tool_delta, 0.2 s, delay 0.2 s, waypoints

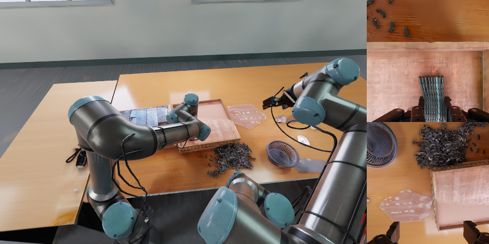R 406 513 517, -7 89 45, -100 -4 -6, 87. L 39 845 605, 0 100 0, -99 0 -17, 28. Camera 925, 0 76 64, 100 1 0

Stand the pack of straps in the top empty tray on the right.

L500501502501500502472
